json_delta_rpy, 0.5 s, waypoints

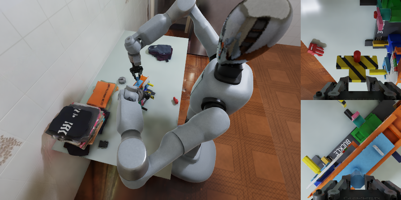R 499 -100 256, -1 1 -100, 79 62 0, 22. L 367 -4 263, -8 -70 -71, 99 -12 1, 29. Camera 134 540 1041, 21 -53 -82, -93 -38 0

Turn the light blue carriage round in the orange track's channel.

{"right": {"position": {"x": 1.7, "y": 10.4, "z": -1.0}, "grip": 0.00}, "left": {"position": {"x": 0.1, "y": 0.0, "z": -0.1}, "grip": 0.00}}
